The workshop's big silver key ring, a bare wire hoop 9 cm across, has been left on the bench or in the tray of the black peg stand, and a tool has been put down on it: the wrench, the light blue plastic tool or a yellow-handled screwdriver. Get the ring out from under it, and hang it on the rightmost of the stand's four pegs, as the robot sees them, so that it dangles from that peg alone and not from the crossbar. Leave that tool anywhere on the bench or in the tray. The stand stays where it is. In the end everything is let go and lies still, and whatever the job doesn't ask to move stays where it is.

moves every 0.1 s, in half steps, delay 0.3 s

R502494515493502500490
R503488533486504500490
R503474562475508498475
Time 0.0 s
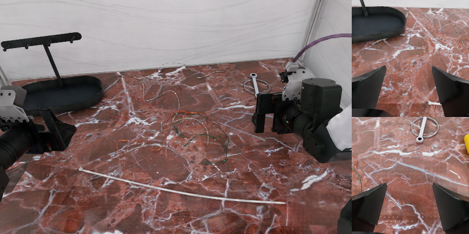C542 R559619384487536592599503513090 L422607367523515596597484479089

R505458584471510498481
R508468562474510500486
R513486551463512498482
R516512541452514498483
R516516539456514498487
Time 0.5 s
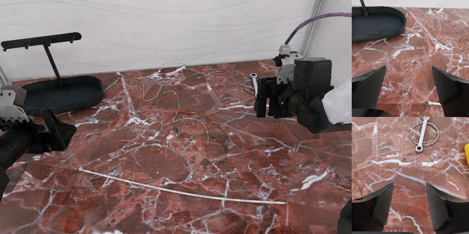C542 R559613394488543590599504512063 L422607367523515596597484479089

R517506551457516496488
R518510550453516496489
R516512541459514497492
R518512547459516497495
R519520541454516497495
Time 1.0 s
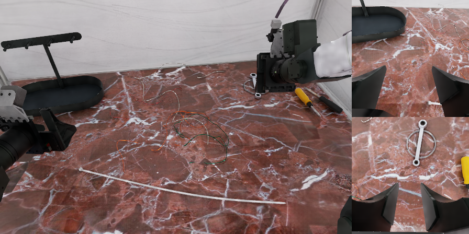C542 R559610406492560580600504506039 L422607367523515596597484479089

R517516537462514497500
R517518537463514495500
R519522519463514495500
R517516530464514496500
R517514522471512498500
